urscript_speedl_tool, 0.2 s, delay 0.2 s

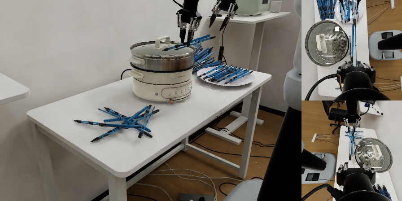R 273 170 1158, -44 85 -28, -72 -15 68, 50. L 130 206 997, -5 99 16, 72 14 -68, 24. Camera 483, 0 40 92, 100 0 0

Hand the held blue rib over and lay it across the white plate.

speedl(in_tool([0.048, 0.001, 0.029, -0.01, -0.01, -0.03]), a=5) # right
rq_move(112) # right
speedl(in_tool([0.034, -0.009, -0.048, -0.03, 0.02, -0.02]), a=5) # left
rq_move(255) # left
